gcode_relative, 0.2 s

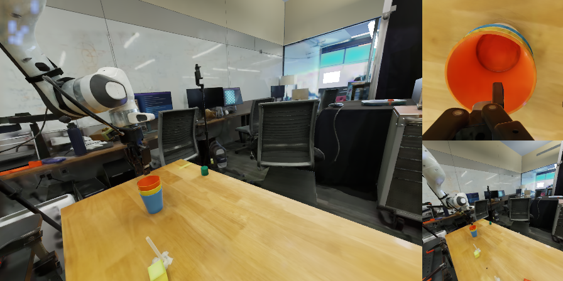R 486 189 147, 3 -11 -99, -21 97 -11, 50. Camera 361 -370 381, 61 74 -28, 75 -65 -10

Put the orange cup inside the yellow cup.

G91 G1 X0.3 Y-0.4 Z28.6 A0.0 B-0.3 C0.1 S87.8
